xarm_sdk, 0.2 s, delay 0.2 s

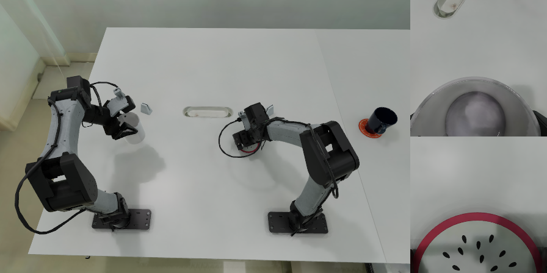R 337 -153 14, 36 17 -92, 42 -91 0, 95. L 289 282 199, 30 -56 -77, -87 -49 2, 80. Camera -165 7 899, 50 2 -87, 2 -100 0
right.set_servo_cartesian([336.7, -152.5, 14.2, -179.9, -23.3, 24.6])
right.set_gripper_position(818)
left.set_servo_cartesian([288.6, 281.8, 198.6, 178.3, -39.5, -59.5])
left.set_gripper_position(694)

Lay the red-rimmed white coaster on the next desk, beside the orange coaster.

right.set_servo_cartesian([329.6, -156.4, 11.7, -179.8, -21.2, 24.6])
right.set_gripper_position(764)
left.set_servo_cartesian([288.8, 281.8, 198.7, 178.3, -39.5, -59.5])
left.set_gripper_position(633)
